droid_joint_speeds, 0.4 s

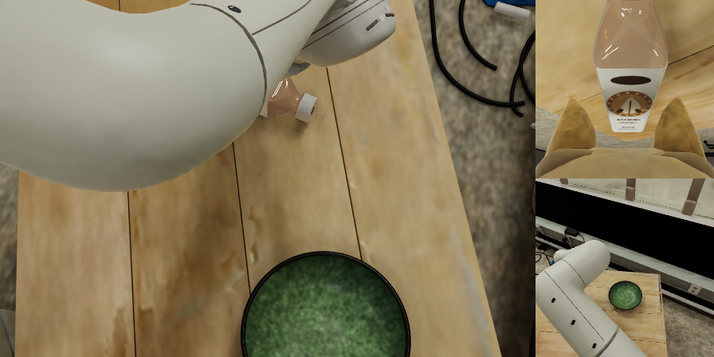R joints 47 63 -3 63 39 60 67, 595 323 42, -37 33 -87, -66 -75 0, 116. Camera 520 -122 792, 9 34 -93, 96 -27 0

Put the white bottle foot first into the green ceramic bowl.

[0.00, 0.00, 0.00, 0.00, 0.00, 0.00, -0.01, 0.49]
